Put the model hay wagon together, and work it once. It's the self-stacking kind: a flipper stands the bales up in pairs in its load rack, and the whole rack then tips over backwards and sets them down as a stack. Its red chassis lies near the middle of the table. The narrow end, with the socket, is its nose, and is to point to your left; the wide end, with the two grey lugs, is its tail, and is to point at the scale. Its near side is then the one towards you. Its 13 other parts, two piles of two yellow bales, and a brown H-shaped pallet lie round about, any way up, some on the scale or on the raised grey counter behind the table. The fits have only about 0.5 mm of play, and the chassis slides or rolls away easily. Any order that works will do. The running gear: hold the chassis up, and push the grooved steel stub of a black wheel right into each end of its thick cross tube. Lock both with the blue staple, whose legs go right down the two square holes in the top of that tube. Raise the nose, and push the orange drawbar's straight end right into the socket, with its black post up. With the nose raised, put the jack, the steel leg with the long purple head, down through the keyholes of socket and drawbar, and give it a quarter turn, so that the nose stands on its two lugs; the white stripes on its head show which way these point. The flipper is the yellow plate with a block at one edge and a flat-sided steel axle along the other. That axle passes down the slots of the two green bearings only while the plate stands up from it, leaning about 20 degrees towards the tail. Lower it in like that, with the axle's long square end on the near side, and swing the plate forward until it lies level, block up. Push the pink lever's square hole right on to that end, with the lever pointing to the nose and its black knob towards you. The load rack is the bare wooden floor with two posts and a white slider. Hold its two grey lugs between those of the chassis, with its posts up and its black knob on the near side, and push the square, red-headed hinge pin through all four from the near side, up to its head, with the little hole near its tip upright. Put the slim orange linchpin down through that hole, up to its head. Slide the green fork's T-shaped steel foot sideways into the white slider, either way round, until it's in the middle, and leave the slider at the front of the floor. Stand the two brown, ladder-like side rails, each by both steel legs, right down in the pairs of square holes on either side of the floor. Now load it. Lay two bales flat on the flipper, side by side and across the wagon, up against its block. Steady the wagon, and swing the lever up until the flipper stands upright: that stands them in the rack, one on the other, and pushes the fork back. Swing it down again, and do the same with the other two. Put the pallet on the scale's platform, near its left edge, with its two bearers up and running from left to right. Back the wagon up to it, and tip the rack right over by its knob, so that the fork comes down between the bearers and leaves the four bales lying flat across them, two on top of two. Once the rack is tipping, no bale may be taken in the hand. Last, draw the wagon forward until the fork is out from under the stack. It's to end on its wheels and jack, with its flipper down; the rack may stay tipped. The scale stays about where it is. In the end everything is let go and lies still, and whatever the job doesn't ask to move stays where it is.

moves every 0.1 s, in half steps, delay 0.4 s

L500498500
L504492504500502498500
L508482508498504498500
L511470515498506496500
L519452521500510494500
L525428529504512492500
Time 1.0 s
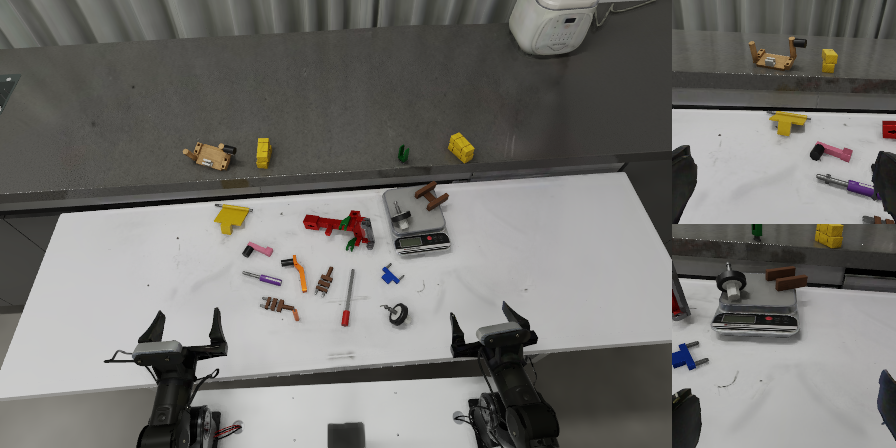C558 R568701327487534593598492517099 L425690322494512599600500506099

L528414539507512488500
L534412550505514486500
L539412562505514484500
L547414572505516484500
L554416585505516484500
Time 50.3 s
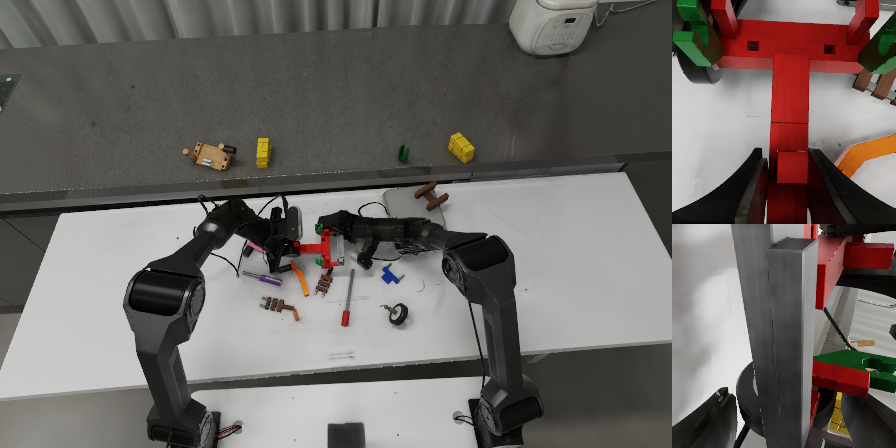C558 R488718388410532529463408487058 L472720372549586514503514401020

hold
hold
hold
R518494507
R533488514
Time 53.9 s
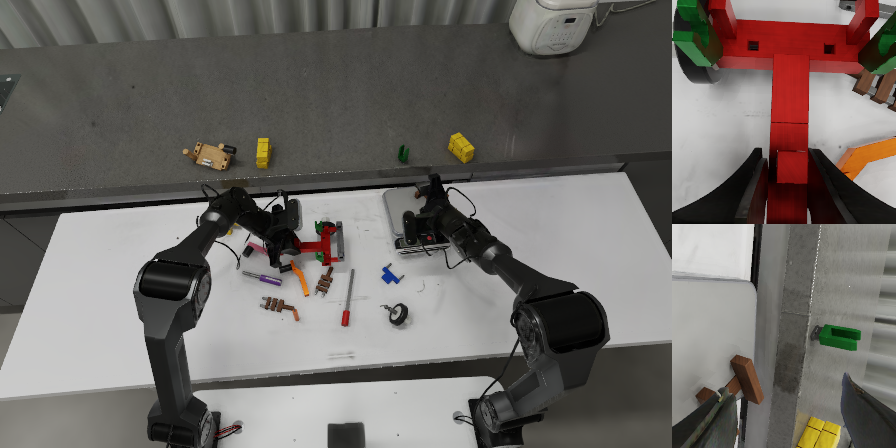C558 R547698395480554582483416552058 L472721374550587503505501400020

R530546453472518505500
R523552447470516507500
R519554439465516510500
R515552445470512507500
R511554438468510508474
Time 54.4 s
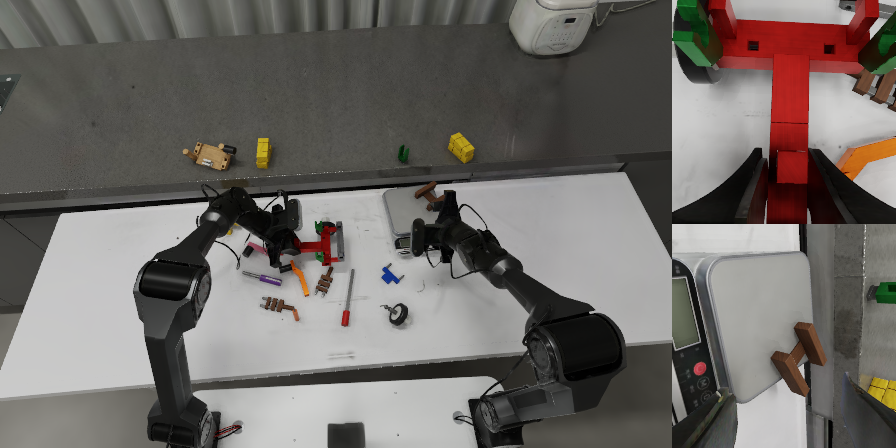C558 R554704382489569572499428569058 L472721374550587503505501400020

R507556430464510508474
R505552436466510508487
R501554432463508510500
R496556424461508512500
R495554430463506510500
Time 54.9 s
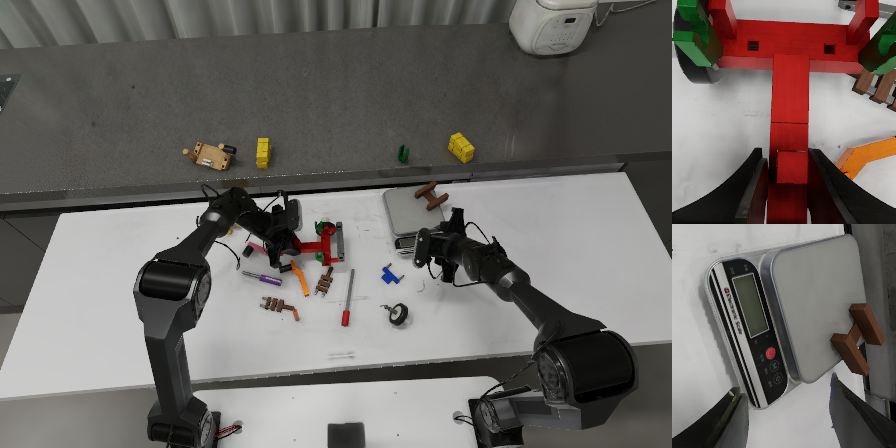C558 R555709370488579561513441580033 L472721373550587503505500400020

R490554423461504510500
R484554417459504514500
R486550423461502512500
R478550421461500514500
R472548415459498516500
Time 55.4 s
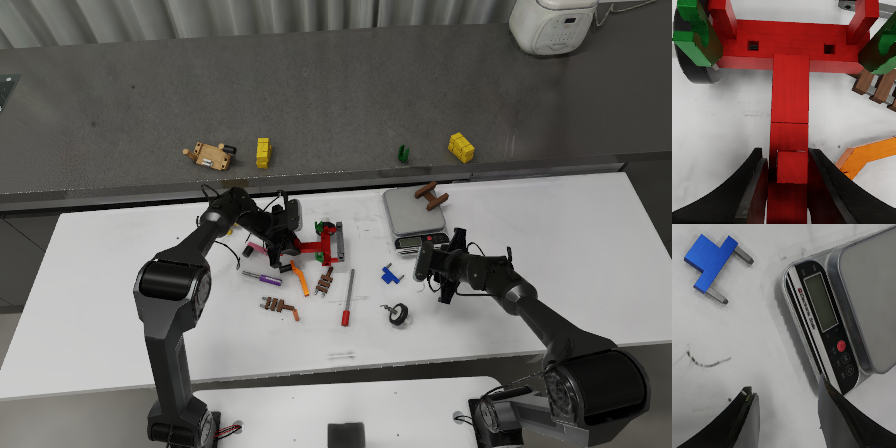C558 R553713358483586549523455587032 L472721373550587503505500400020

R479544431463498510500
R479542433463496510500
R477538433465496512500
R481538437467496510500
R481538441467496510500
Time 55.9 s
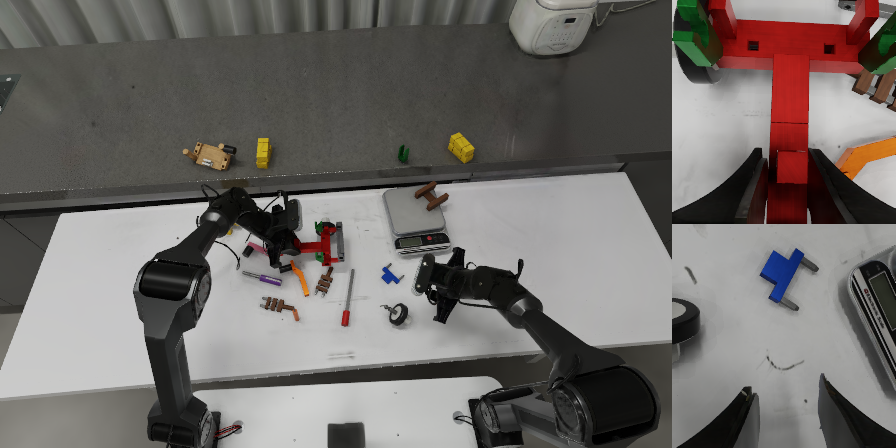C558 R548716346473589536530472591032 L472721373550587503505500400020

R483536445468496508500
R483536445468496508500
R485534447470496507500
R484534449472494505500
R486536453472494505500
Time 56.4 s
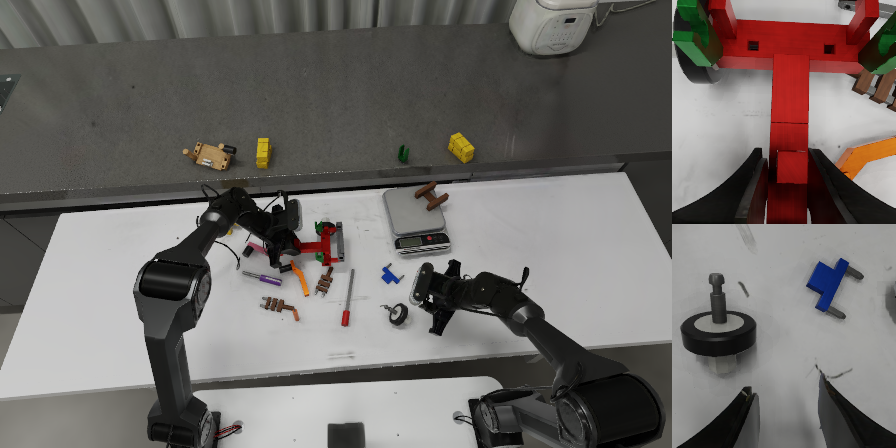C558 R544717338465590528533484593032 L472721373550587503505500400020

R486538453472494505500
R486538453472496505500
R488538455472496505500
R492536460474494503500
R494532466476494501500
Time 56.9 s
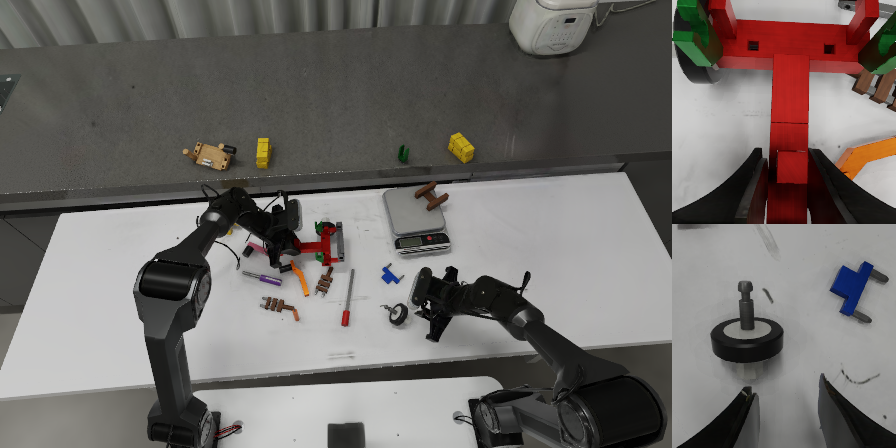C558 R542718335462589524534489593032 L472721373550587503505500400020

R496532466476494501500
R496532468476496501500
R496532468476496501500
R497526472478496499500
R499518478484496499500
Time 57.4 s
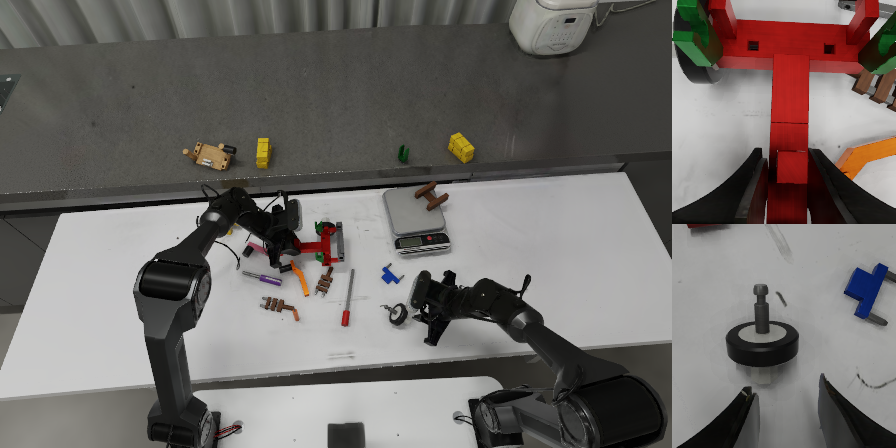C558 R541719333460589523534491594032 L472721373550587503505500400020

R499510486490498500500
R502504494
hold
hold
hold
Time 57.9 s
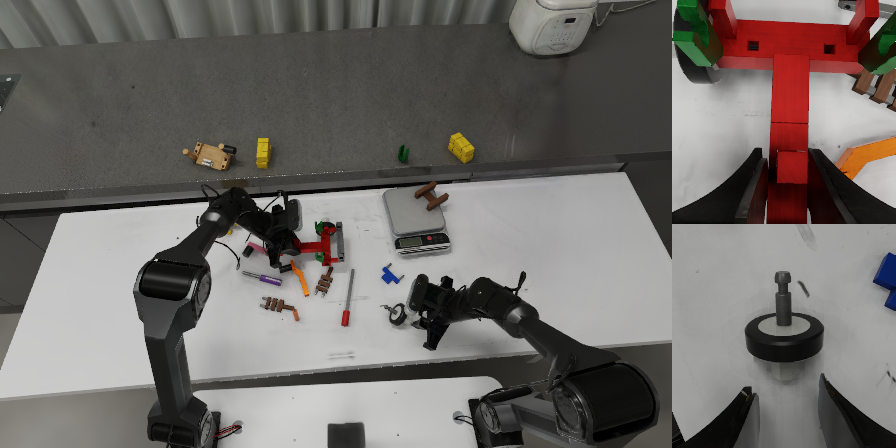C558 R540723330460590514532500595032 L472721373550587503505500400020

hold
hold
hold
hold
R494514506
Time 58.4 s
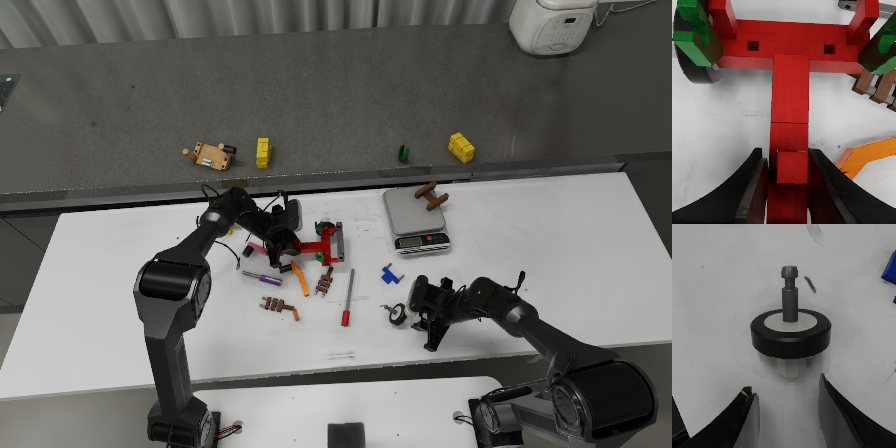C558 R540723329460591513532501595032 L472721373550587503505500400020

R492526508
R490528510
R490526508
R490524504
R492522500
R494518500
R494516498
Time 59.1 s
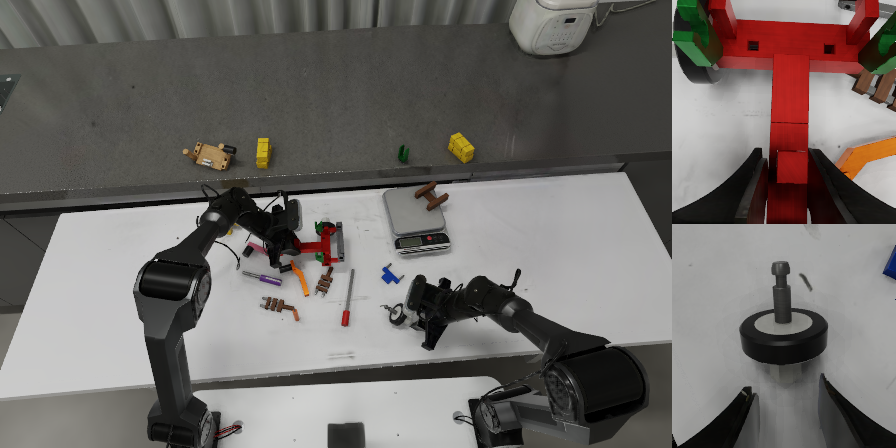C558 R540726331460591512533502594032 L472721373550587503505500400020

R494518498
R494518498
R494514496
R496508496
R498504494
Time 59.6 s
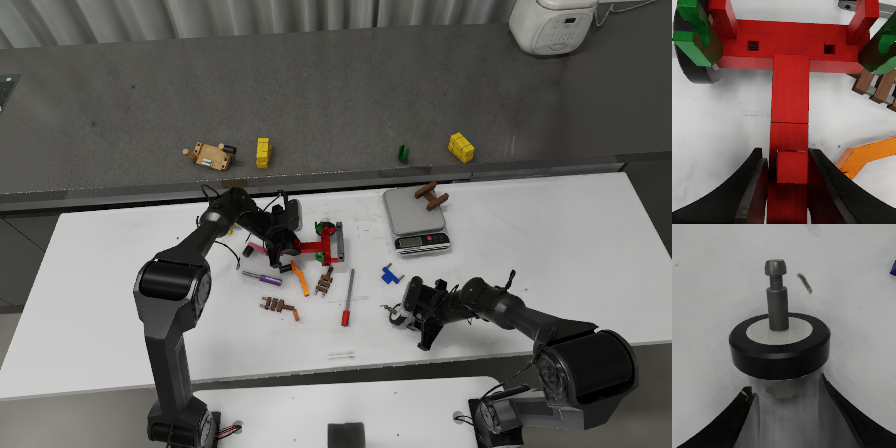C558 R538730331460591513533502594032 L472721373550587503505500400020

R500504492
R500504492
R500504492
R500504492500500498467
R500504492500500498467
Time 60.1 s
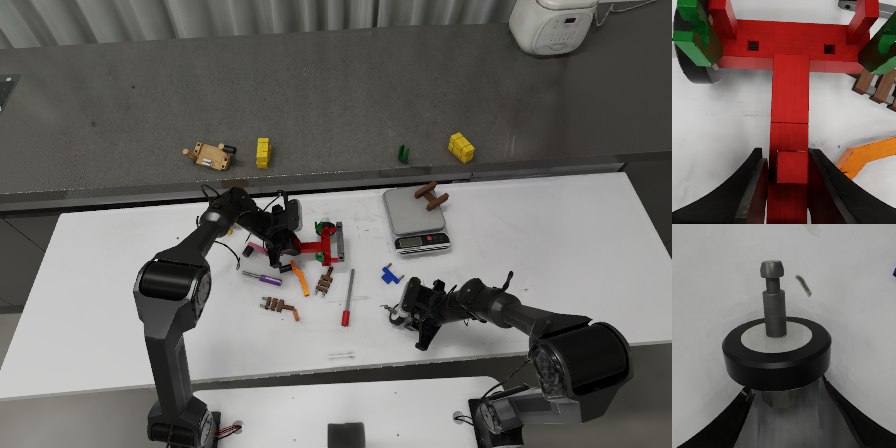C558 R538731332460591513534501594032 L472721373550587503505500400020

R498504492498500500480
R500502492498498500480
R500502492498498500480
R500502492
R500502492
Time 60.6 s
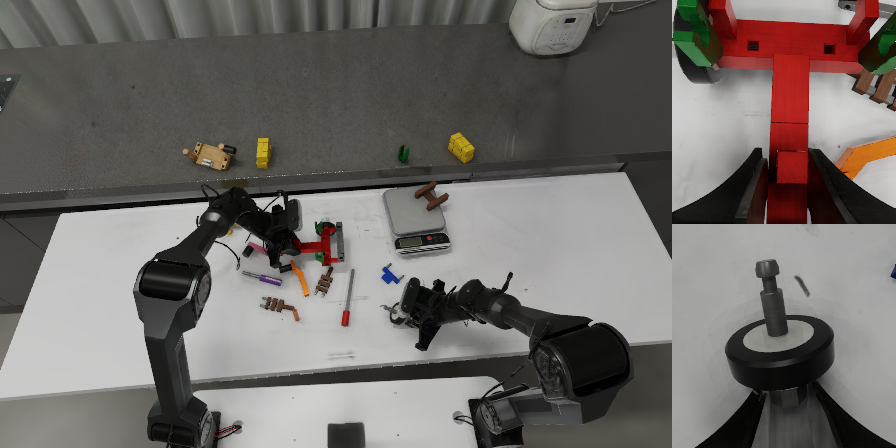C558 R538732332460591515534499594020 L472721373550587503505500400020

R500502494
R500502494
R500502494
R500502494
R500502496
R500502496
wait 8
R498488498
R498476498
R492468502498504504490
R485460517500508506490
R474454533500516510490
R466448544497522514490
R456446550493530516490
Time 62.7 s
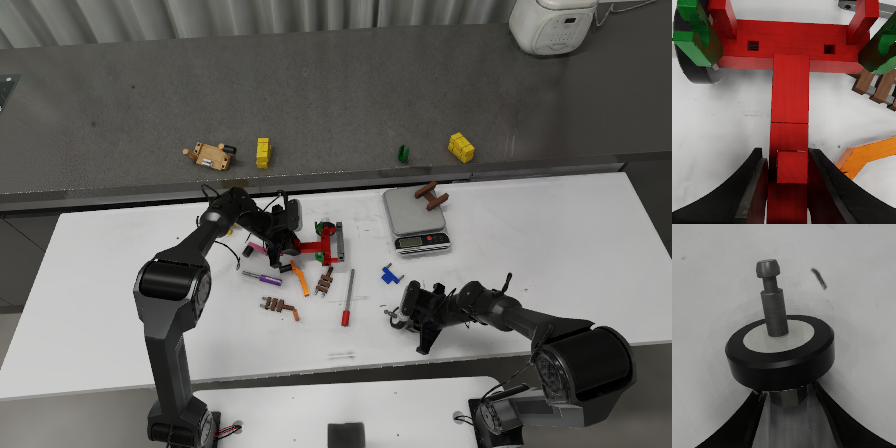C558 R538731329461591510532503595020 L472721373550587503505500400020

R448448550489534518490
R444452549485536519490
R440456547483538519490
R436456547481540521490
R432456547479540521490
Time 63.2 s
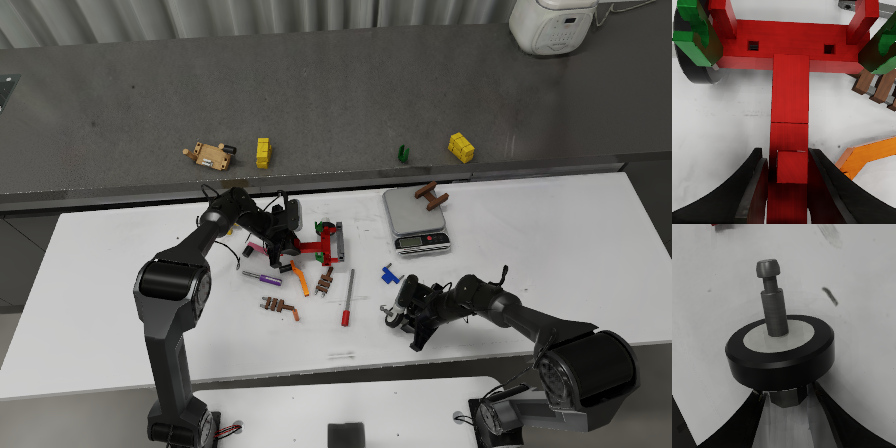C558 R533726328456590504543517589020 L472721373550587503505500400020

R432458547479540521490
R430458547479540521490
R428458545477540521490
R426458543477540521490
R424458542477538521490
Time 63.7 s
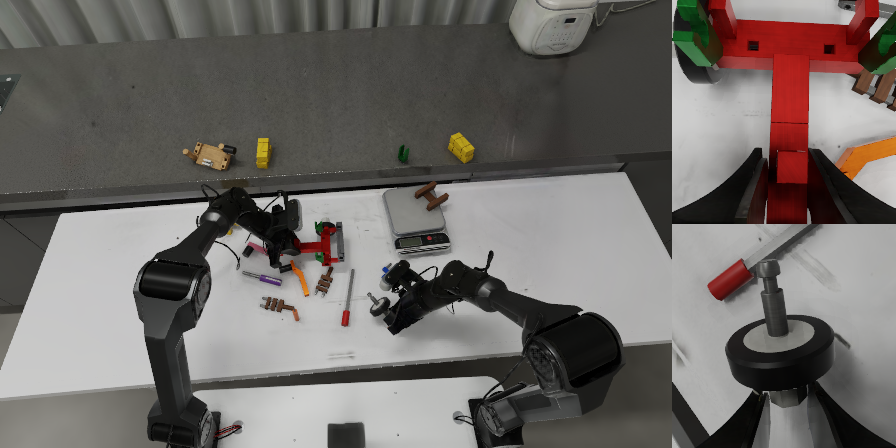C558 R523724331450586496559538571020 L472721373550587503505500400020

R424456540477538521490
R426456541477536521490
R428456539479534521490
R432458537481530519490
R434458537481528519490
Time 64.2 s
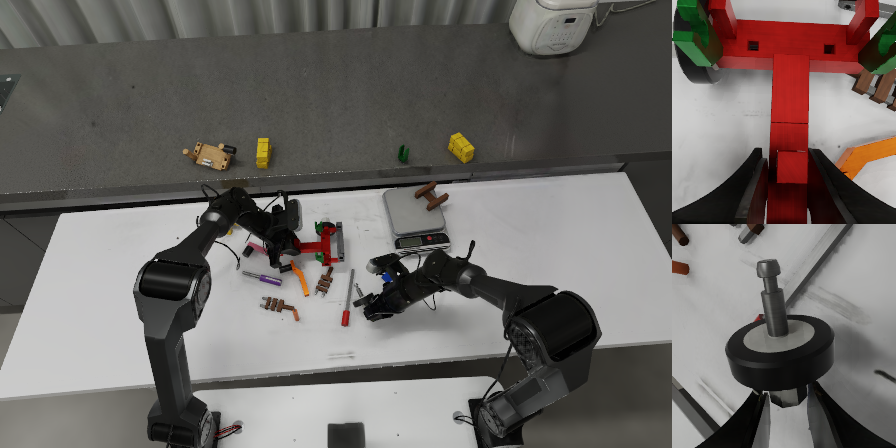C558 R512723333443581489570555545020 L472721373550587503505500400020

R436456537483526517490
R436456535485526517490
R438456535487524517490
R440456535487522517490
R452454534495516518490
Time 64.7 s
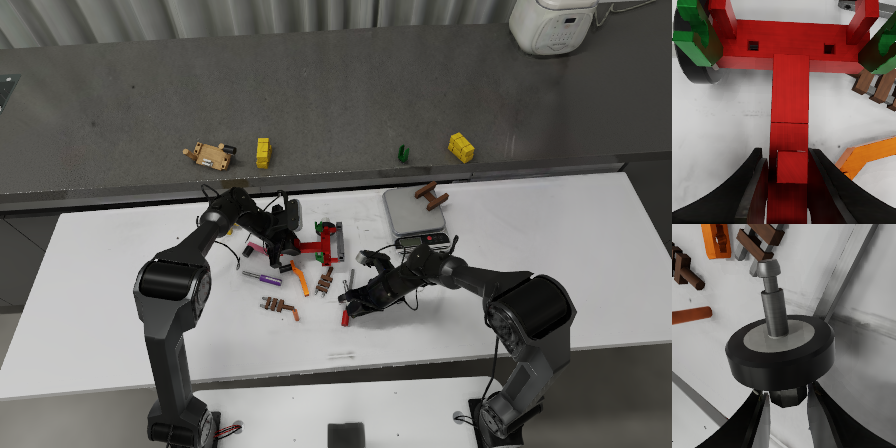C558 R503724334437576484574565518020 L472721373550587503505500400020

R456452534497516516490
R456452534497514516490
R456452534497514516490
R462452532501510516490
R464454532503510516490
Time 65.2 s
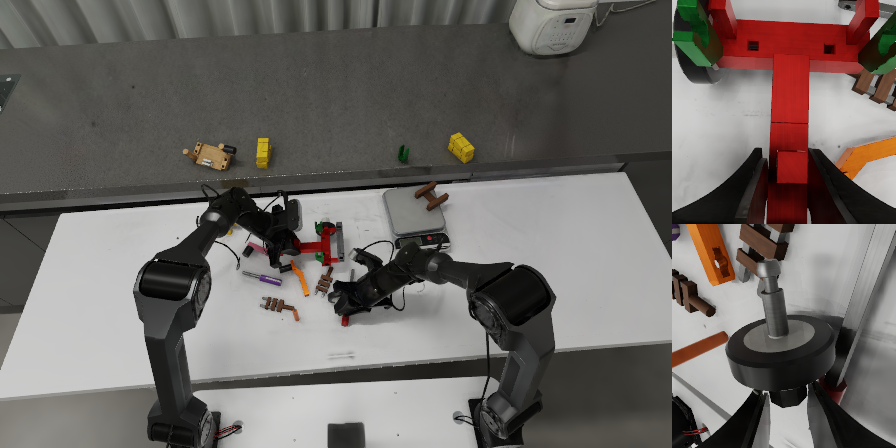C558 R497726335434573481574567501020 L472721373550587503505500400020

R464456534505510516490
R464462534503510514490
R468464535503508514490
R472464533505508512490
R477464529508508510490
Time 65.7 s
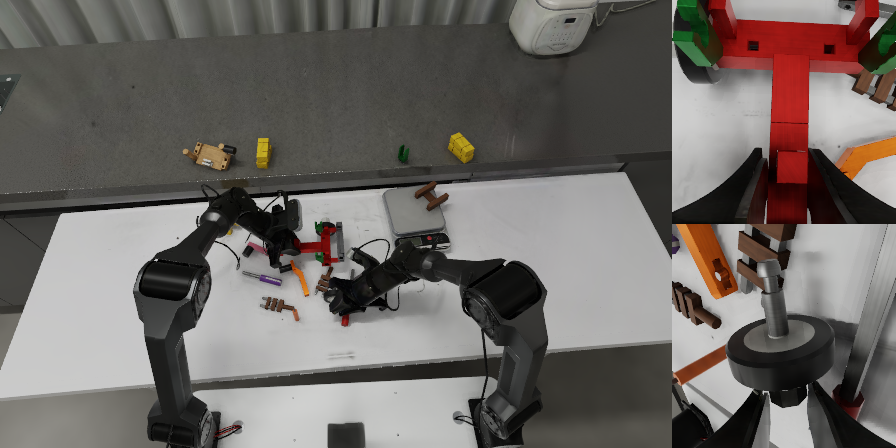C558 R494726336432571480573568494020 L472721373550587503505500400020

R481464529508506510490
R481464529508506510490
R481464527508506510490
R483466523508506508490
R487470519508504508490
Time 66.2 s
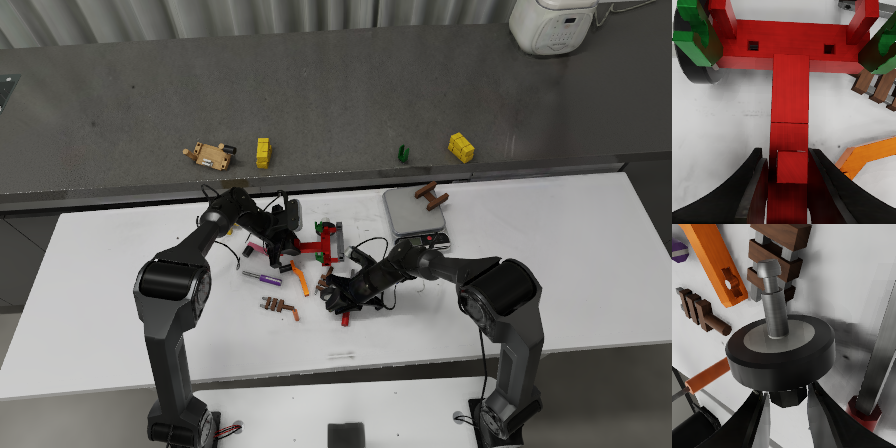C558 R492726336431569480572569491020 L472721373550587503505500400020

R491476516508502506490
R496480510506500504490
R498486506
R498492502
hold
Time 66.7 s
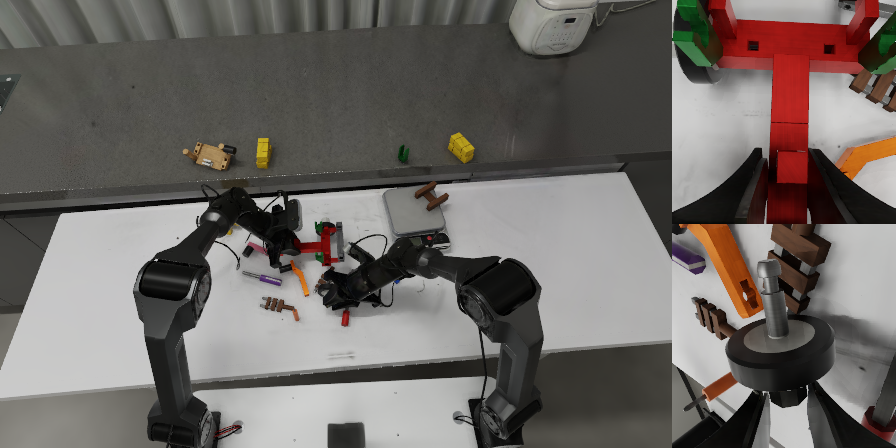C558 R490724339428568482570571490020 L472721373550587503505500400020

hold
hold
R504500504
R506498510502496498490
R505498512
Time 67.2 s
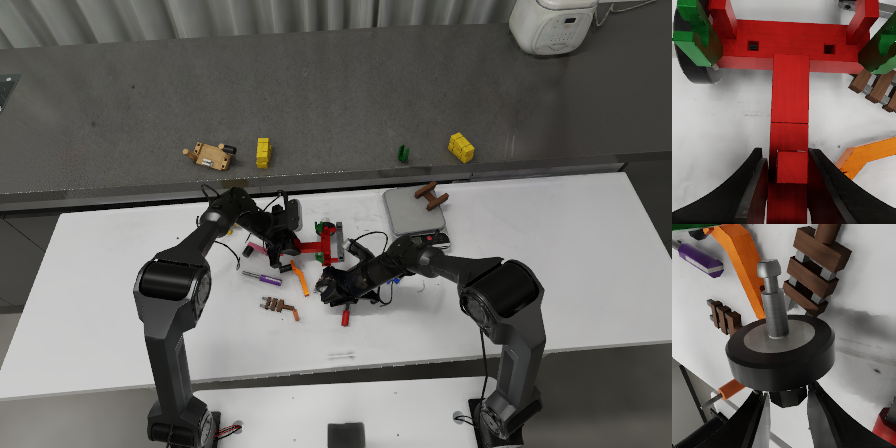C558 R489722340427567484568572492020 L472721373550587503505500400020

R507498512
R507502512496498498490
R506506508
R506508504
R506510500494500498490
R506510500494502500490
R506510500494502500490
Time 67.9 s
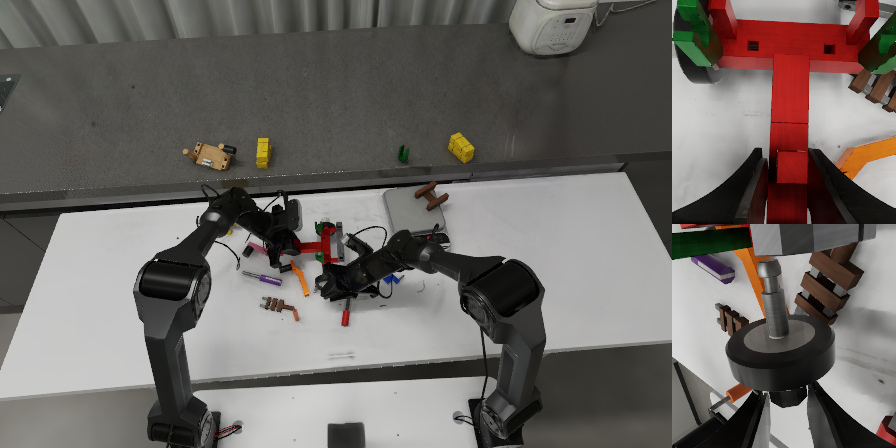C558 R489720343428567484569573496020 L472721373550587503505500400020

R506508500
R504506498
R502504498
hold
hold
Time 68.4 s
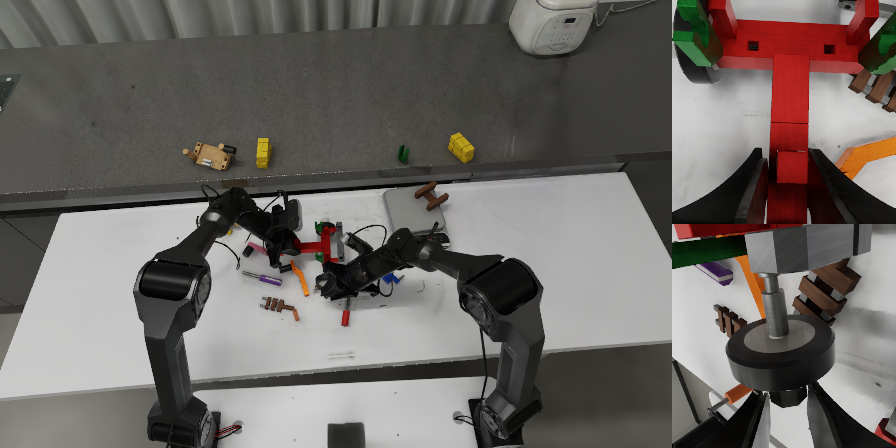C558 R490721343428567483569572496020 L472721373550587503505500400020

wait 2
R500500498
R498500500500498502490
hold
R500500502500498500490
R500498506
R500496506
R500496510
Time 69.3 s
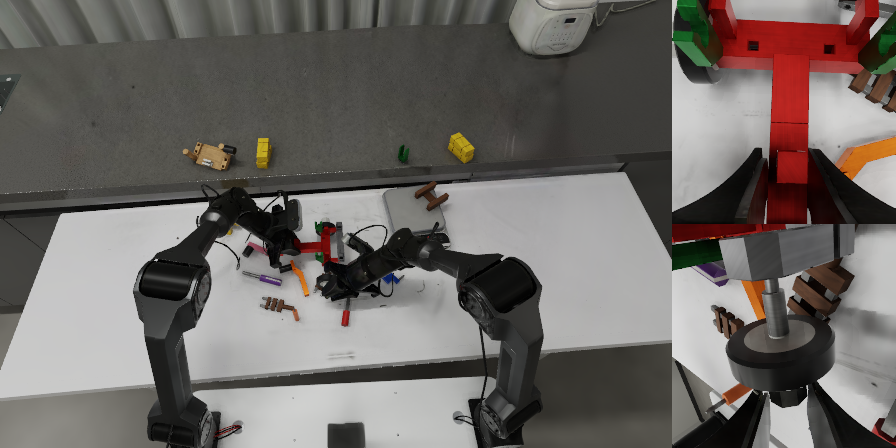C558 R490721343428567482569572494020 L472721373550587503505500400020

R500498510
R499498512
R497498512
R500498510
R500498508
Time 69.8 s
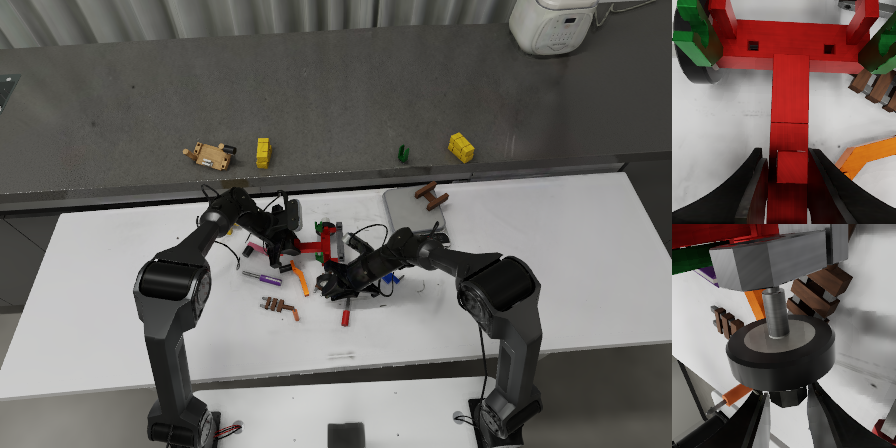C558 R490722343428566481568573493020 L472721373550587503505500400020

R500498508
R500498508
R500498508
R500498508
R500498506
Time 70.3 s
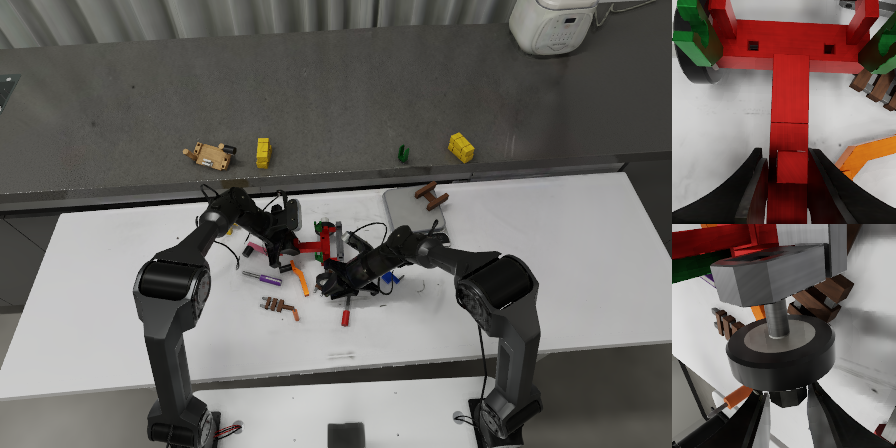C558 R490722344428566481568573493020 L471721374550587503505500400020

R500500504
hold
hold
R500500508
R499500516
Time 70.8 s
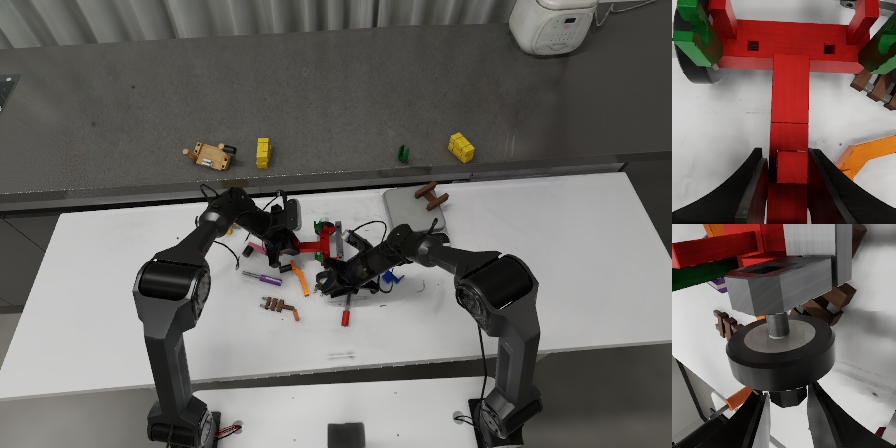C558 R490721345428567481568573494020 L471721374550587503505500400020

R499500524
R499500524
R499498514
R500498510
R500498508
R500498510
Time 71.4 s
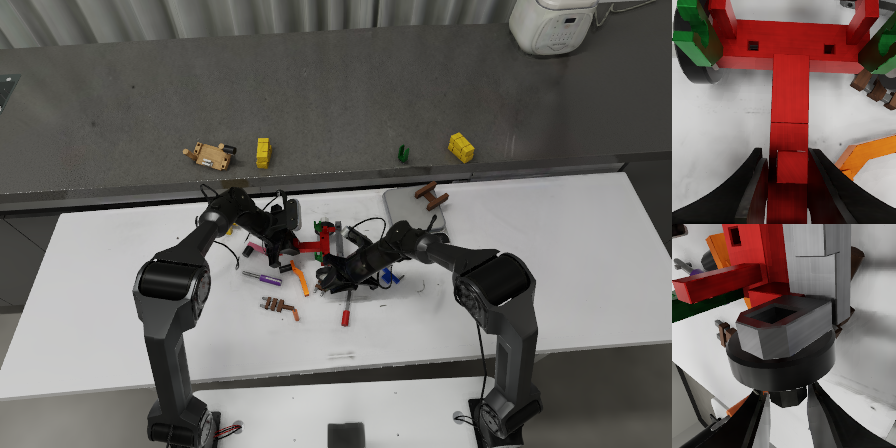C558 R489722349428567483569572495020 L471721374550587503505500400020

R499498512
R499496512
R500498510
R500498506
R500498504
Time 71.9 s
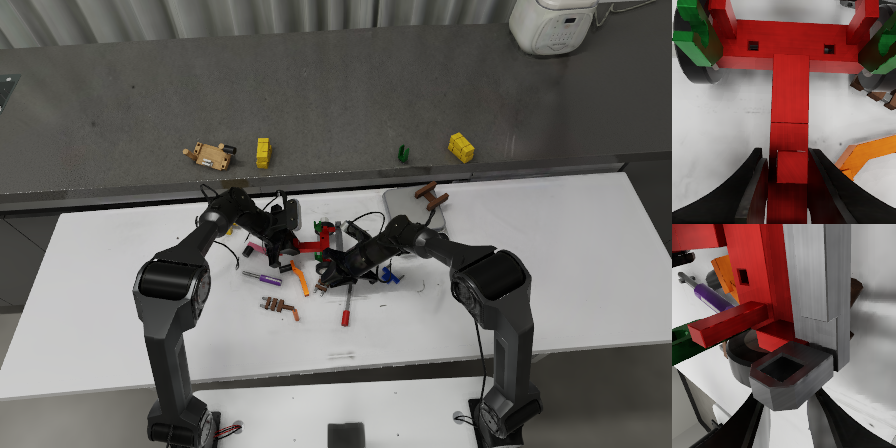C558 R489722352428567482569572495020 L471721374550587503505500400020

R500498504
R500498504
R500496504
R500498504
R502498504
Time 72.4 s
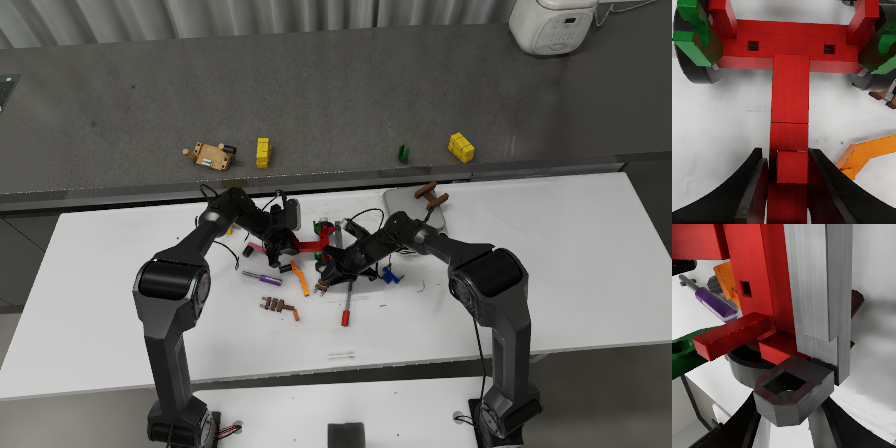C558 R489722353428567481569572495020 L471721374550587503506501400020

R502498504
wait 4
R500498502502500500514
R500500502502500500512
R500500502502500500509
R496500496
R496500494 L498500504
R496500496 L498500504
R496500496 L498500504
R496500496 L498500504
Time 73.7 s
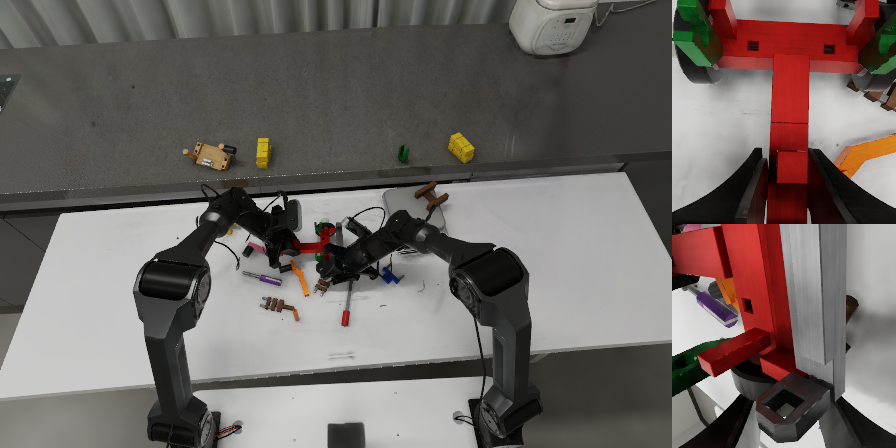C558 R490721354428567482569572494031 L471721373550587502504500400020

R496500496 L498500504
L498500504
L498500504
L498500504
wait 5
R512488499
R524476497
R536462494 L504494500500496500490
R550456492 L506488498500492500490
R557460487502492496500 L506490498500486500490
R557466481508484492500 L506490496500480498490
R549482472513472487500 L506492496502480498490
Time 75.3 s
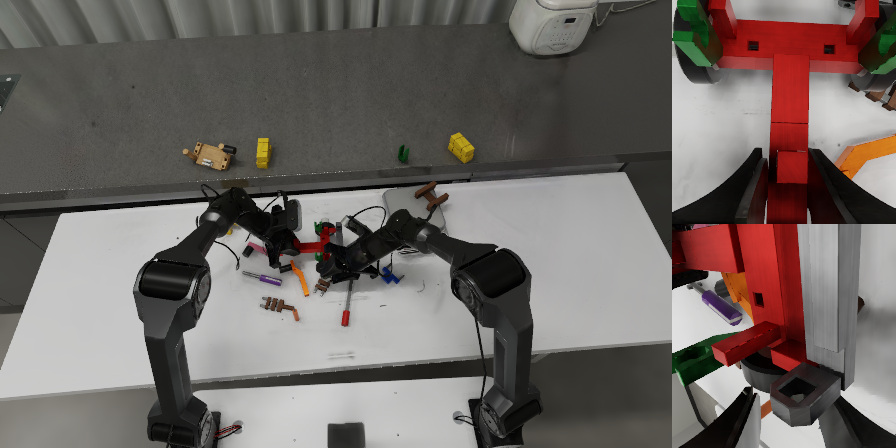C558 R490719354428567482568573496031 L471721373550587503505500400020

R544498466515466483500 L506494498502480498490
R538508466517462481500 L506496498502480498490
R531512469519462481500 L506496498502480498490
R527514471521460481500 L506494500502486498490
R523516473521458481500 L506490502502492498490
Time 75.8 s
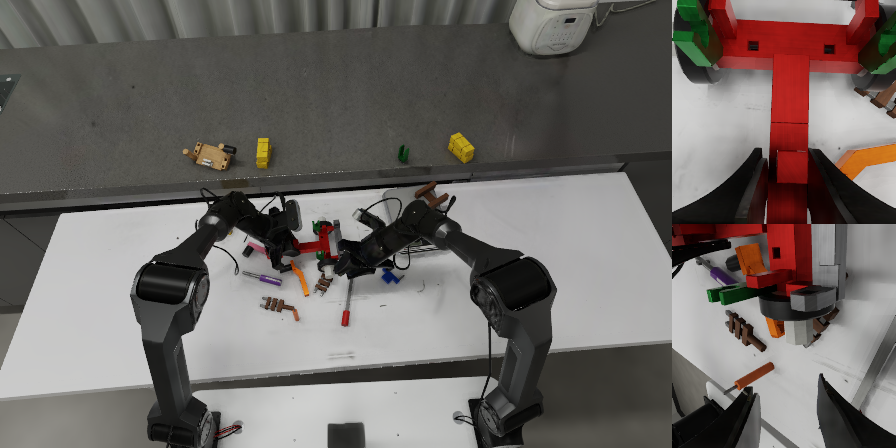C558 R499712351432570480571570508031 L471722373549587507515500401020

R523518477521458481500 L506488502
R525520479519460481500 L504488502
R525520483519460479500 L504490502
R527520485521460479500 L504490502
R527520489521458479500 L504492502
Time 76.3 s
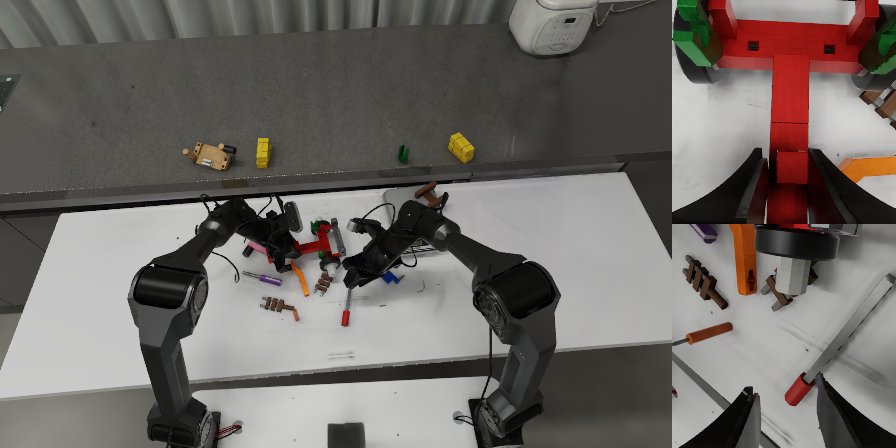C558 R505713346447581474572559536031 L471723373549587511524499403020

R526520493521458479500 L504494500
R526518497521460479500
R528520499521460479500
R528518503521458479500
R528518505521458479500
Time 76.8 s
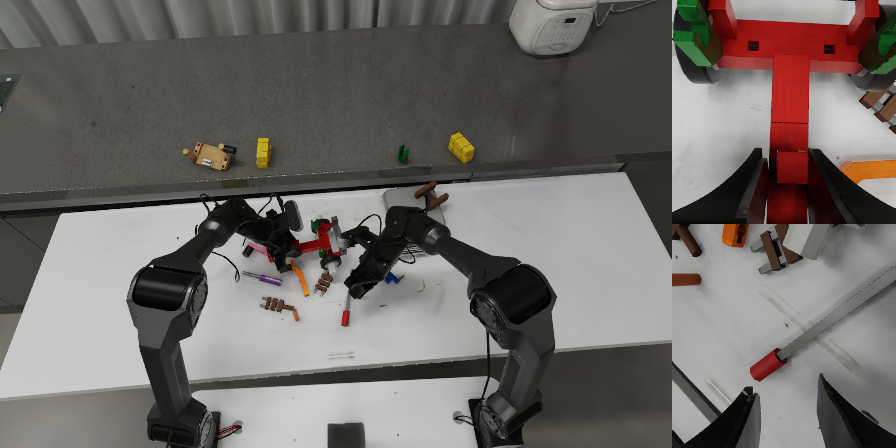C558 R508716342466590474562542566031 L472721373549586512525500403020

R526516509521458479500
R527516511521458477500
R527514515521458477500
R527514517521458477500
R525514519521458477500
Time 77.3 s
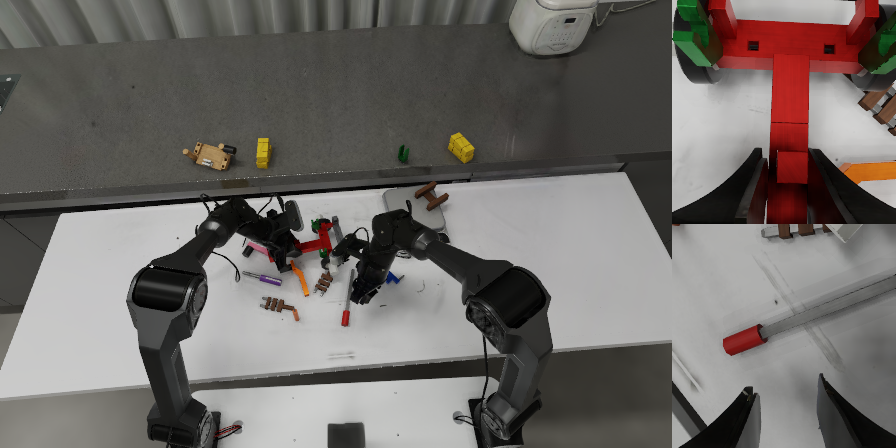C558 R511718341482596478546528584031 L472721373549586513525500403020

R525514523523458475500
R523514525523458475500
R523512529523456473500
R523510531523456473500
R522510533523456473500
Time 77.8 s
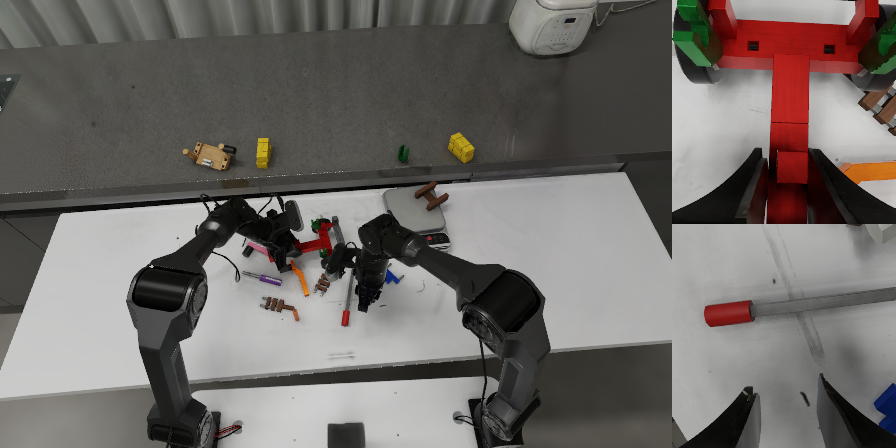C558 R513719341498599488519512597031 L472721373549586513525500403020

R520508535523458473514
R518506537523458471514
R516504541523456471507
R516502541524456469500
R516502543524456469500
